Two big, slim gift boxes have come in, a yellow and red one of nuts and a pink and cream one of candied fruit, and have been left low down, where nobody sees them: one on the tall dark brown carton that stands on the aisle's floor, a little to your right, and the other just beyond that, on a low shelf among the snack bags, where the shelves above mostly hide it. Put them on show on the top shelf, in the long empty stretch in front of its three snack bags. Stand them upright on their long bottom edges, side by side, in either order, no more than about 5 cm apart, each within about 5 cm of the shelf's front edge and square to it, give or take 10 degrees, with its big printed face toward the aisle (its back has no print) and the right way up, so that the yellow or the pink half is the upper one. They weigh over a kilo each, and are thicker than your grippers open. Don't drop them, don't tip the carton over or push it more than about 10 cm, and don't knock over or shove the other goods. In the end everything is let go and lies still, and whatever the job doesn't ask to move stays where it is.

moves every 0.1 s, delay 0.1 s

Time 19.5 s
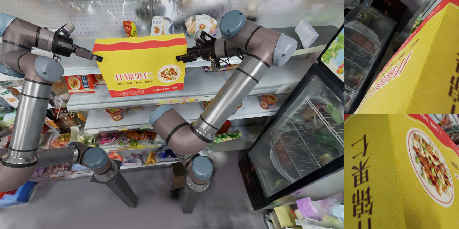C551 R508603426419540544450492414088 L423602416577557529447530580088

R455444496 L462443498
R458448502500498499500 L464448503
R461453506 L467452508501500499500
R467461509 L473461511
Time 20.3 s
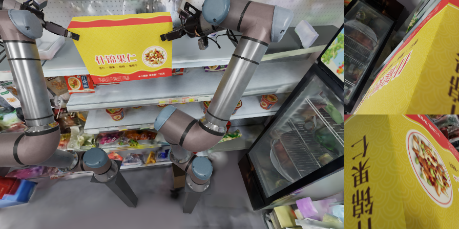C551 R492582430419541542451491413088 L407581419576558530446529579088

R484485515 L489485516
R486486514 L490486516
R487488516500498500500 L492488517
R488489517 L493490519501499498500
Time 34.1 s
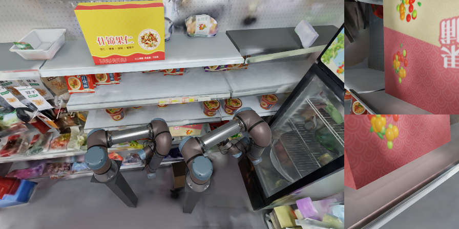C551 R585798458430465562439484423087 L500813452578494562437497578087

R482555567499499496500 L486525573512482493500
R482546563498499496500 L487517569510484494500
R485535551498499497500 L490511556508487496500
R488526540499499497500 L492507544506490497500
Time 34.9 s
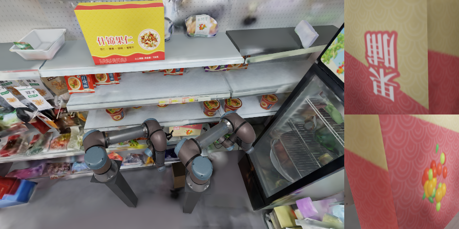C551 R579817481428469562439486422087 L496821477562477575422494562087

R500501502 L500501502
hold
hold
hold
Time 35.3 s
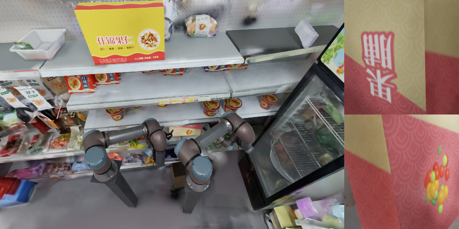C551 R579818482428469562439486422087 L496821478561477576421494562087

hold
R496500504 L501500505
R491500509 L504500510
R487501513499500500500 L506500514
R485501515 L508500516
R484501516 L508499517
R485501515 L508499517500499500500
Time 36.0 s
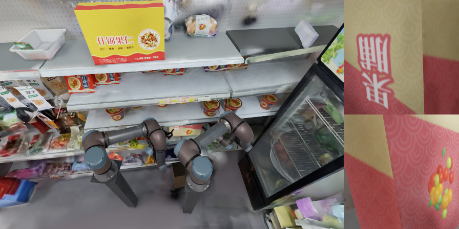C551 R577818485428469562439486422087 L498821481561478576421493561087

R486501514 L508499516
R487501513 L508499515
R488501512 L508499513
R488501511499500500500 L508499512
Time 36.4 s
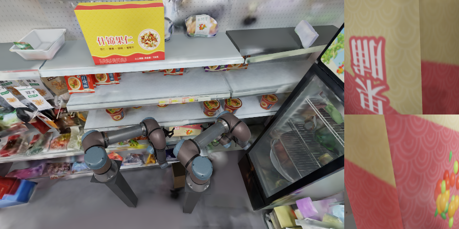C551 R574818489428470562439485422087 L499821485561478576421493561087

R489500510 L507499511
R491500507 L506499508
R491500505 L507499506
R491500503 L508499505
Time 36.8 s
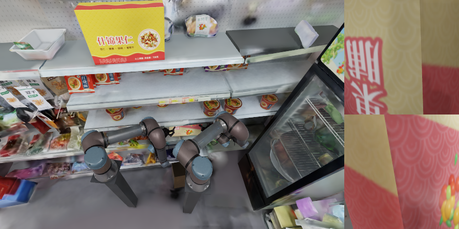C551 R571818491428470563439485422087 L501821488560478576421493561087

R491500503 L509499504
R491500502 L509499504
R491500502 L509499503
R492500501 L509499502
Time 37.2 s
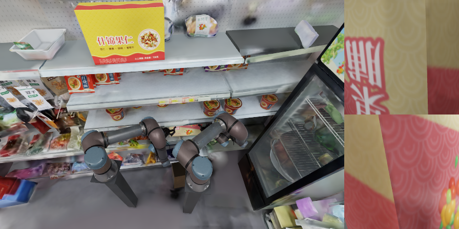C551 R569818492428470563439485422087 L503821489560478577421493561087

R492501501 L509500502
R493501501 L508500501
R493501501 L508500501
R494500500 L508500500
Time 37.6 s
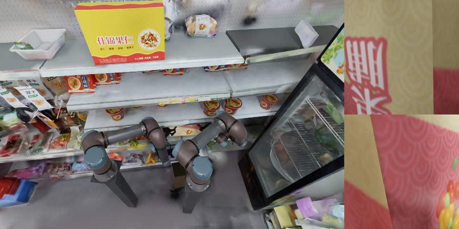C551 R568818492428470563439485422087 L504821490560477577420493560088

R494500500 L508500499
R495500499 L508500498
R495500499 L507500498
R495501499 L507500497
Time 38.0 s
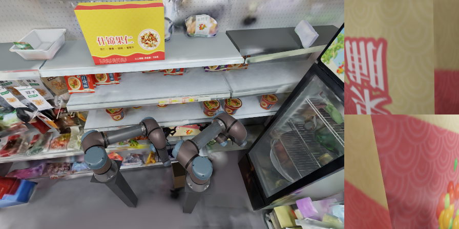C551 R567818493428470563438485423088 L504821490559477577420494560088

R495501499 L507500497
R496500499 L507500497
R496500499 L507500497
R496500499 L507500497
R496500499 L507500497
R496500499 L506500497
R497500499 L506500497
R497500499 L506500497
R497500499 L506500497
R497501499 L506500497
R498501499 L506500497
R498499499 L506499497
R498498499 L506497497
R498496499 L506495497
R498493500 L506493498
R498492500 L506492498
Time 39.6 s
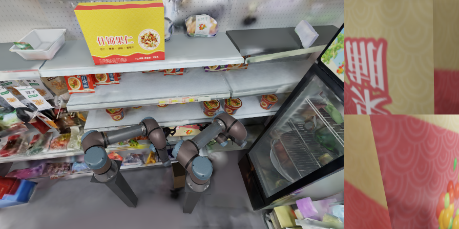C551 R567818492428470563439485423088 L504821490560478577420493560088

R498492500 L507491498
R498494500 L507491498
R498495500 L507492498
R498496500 L507494498
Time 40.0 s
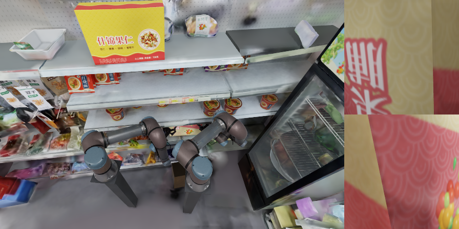C551 R567817493428470563439485423088 L504820490560478577420493560088

R498497500 L507494498
R498498500 L507495498
R498498499 L507495498
R498498499 L507495498
R498498499 L507495498
R498498499 L507495498
R498498500 L507495498
R498498500 L507495498
R498498500 L507495498
R499498494 L507495492
R499498489 L508495486501502498500
R500498484500500501500 L509494480501503498500
R501497480 L510494476501503497500
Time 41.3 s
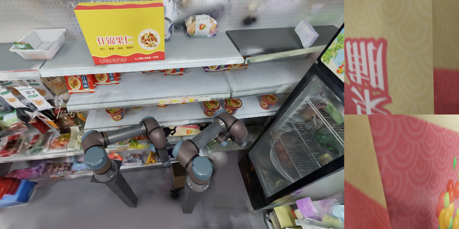C551 R567817492428471563438485423088 L504820489560478577420493560088

R501497478499500502500 L510495474501503498500
R501497477 L510495473501504498500
R501497480 L509496475501503498500
R501497480500500502500 L509496475500504498500
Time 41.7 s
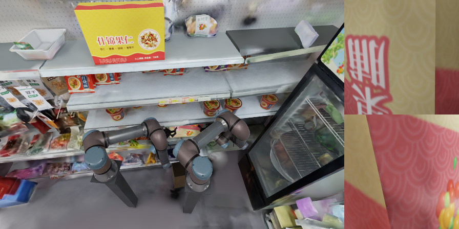C551 R568817487429470564438483423088 L505819484560476576421494561088

R501496479 L509497474500504498500
R501496478500500502500 L509497473500504498500
R501496477 L509497473500504498500
R501496477499500502500 L509497472500503498500
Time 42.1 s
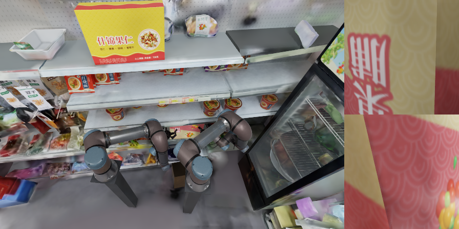C551 R569816482429470564438483424088 L506819478561476575422496562088

R501497476 L509497472501503498500
R501497478499500502500 L508497474501503498500
R501497478 L508497474501503498500
R501497478500500502500 L508497473500504498500
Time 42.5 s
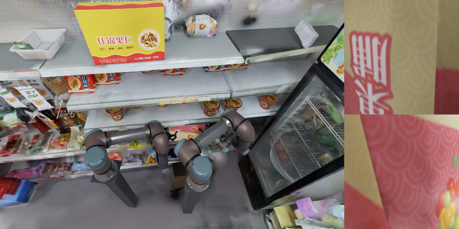C551 R569816477430470565438481424088 L506819473562474574423497563088

R501496477500500502500 L508497473500504498500
R501496476500500503500 L508497472500504498500
R501496476 L508497472500504498500
R501496476 L508498472500503498500
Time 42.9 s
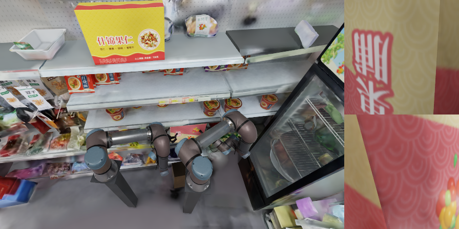C551 R570816472431469566437480425088 L507818467563474573424498565088

R501497476500500502500 L508498472501503498500
R500497481 L507498478501503498500
R500497481 L507498478501503498500
R500497481500500502500 L507497477500503498500
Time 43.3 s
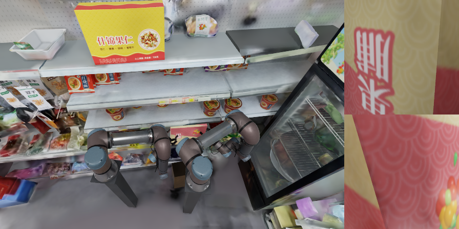C551 R571816467432468566437479425088 L507818461564472572425499566088

R500497479 L507497475500503498500
R501496478499500502500 L508497474500503498500
R501496477 L508497473500503498500
R501496476499500502500 L508497473500504498500
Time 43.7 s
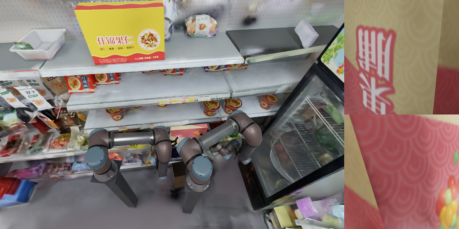C551 R571815463433468567437478426088 L508818456564471571426500567088

R501496476 L508497472500504498500
R500497478 L507498475500503498500
R500496478500500502500 L507497475501503498500
R500496478 L507497475501503498500
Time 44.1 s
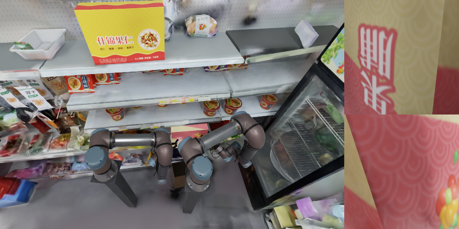C551 R572815457433468567436477426088 L508818451565471570427502568088

R500495477 L507496474501503498500
R501495477500500502500 L507496473500503498500
R501495476 L508496473500503498500
R501494476500500503500 L508496473500503498500
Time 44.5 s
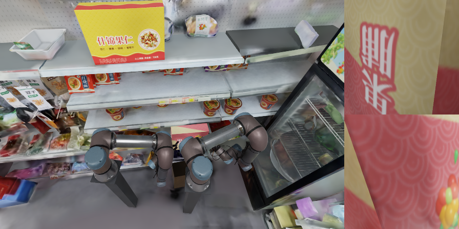C551 R572815453434467568436476427088 L509817445566469569428502570088

R501494476 L508495473500503498500
R500494477 L507495473500503498500
R502487476 L508488474500503499500
R503479476 L510480474
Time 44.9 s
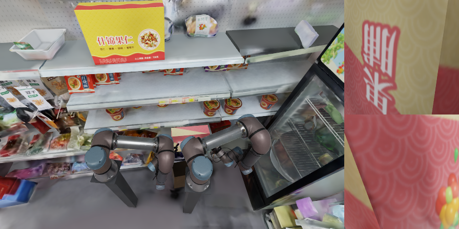C551 R573814447435467568436475427088 L509816439566468568429504571088

R507465474 L514465473
R510453472500500501500 L517452472
R514438470500501501500 L522437473501503499500
R518427469500502501500 L525426475501504499500
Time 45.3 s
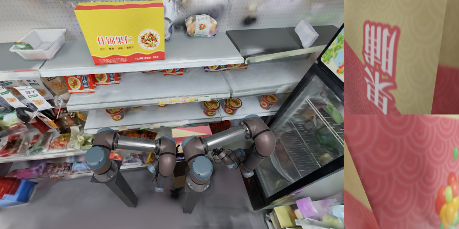C551 R575807442436466569436475427088 L511810434567469567430504571088

R522418472501504501500 L529417480501506499500
R517435479501503501500 L524434486500505499500
R519432481501504501500 L526431490500506499500
R521428484501505502500 L528428494500506499500
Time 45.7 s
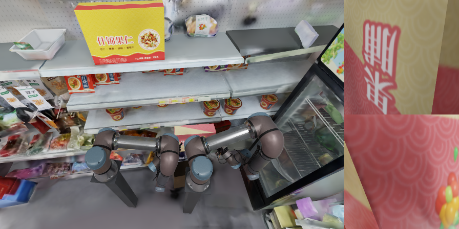C551 R580790435438466571434475429088 L516793429569468565432504573088

R524420484501505502500 L531420496500507500500
R527413484501506502500 L533413499501508500500
R520431487501504502500 L527431499501507500500
R520430487501505502500 L527430499501507500500
